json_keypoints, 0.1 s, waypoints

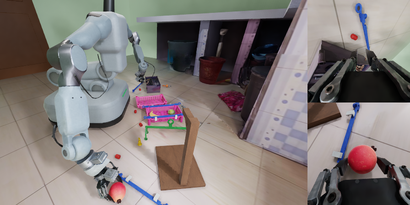R 150 -730 32, 48 -13 -87, -24 -97 1, 79. L 122 482 121, -19 56 -81, -72 48 50, 25. Camera 328 -1060 712, -2 87 -49, 100 3 0
{"right": {"points": [92.4, -714.4, 136.5, 161.5, -682.2, 31.4, 137.5, -778.3, 32.9]}, "left": {"points": [144.7, 414.7, 218.0, 106.1, 493.2, 132.7, 138.6, 471.4, 110.0]}}

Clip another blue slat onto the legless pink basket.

{"right": {"points": [92.3, -713.4, 136.7, 156.3, -702.0, 31.7, 142.1, -758.1, 33.0]}, "left": {"points": [139.6, 479.2, 167.2, 82.2, 557.9, 93.6, 117.8, 547.7, 68.6]}}
